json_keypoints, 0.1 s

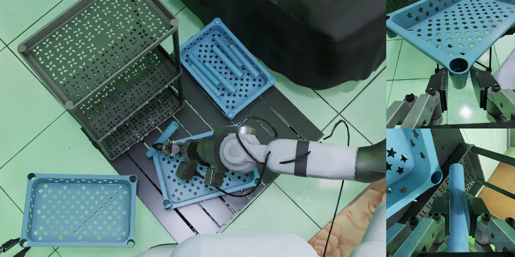R 349 143 118, 22 71 -67, -6 70 71, 18. L 94 458 191, 53 -55 -64, -71 -70 1, 24. Camera 103 47 1340, 24 0 -97, -1 -100 0
{"right": {"points": [323.1, 58.2, 198.8, 350.5, 130.0, 104.7, 348.3, 156.2, 131.5]}, "left": {"points": [29.8, 524.2, 267.6, 78.2, 442.7, 190.7, 109.7, 473.8, 190.3]}}

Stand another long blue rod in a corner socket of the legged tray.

{"right": {"points": [324.7, 59.7, 199.0, 354.5, 137.8, 112.4, 347.7, 151.8, 125.0]}, "left": {"points": [29.6, 524.2, 267.4, 86.7, 451.2, 190.5, 100.9, 465.3, 190.3]}}
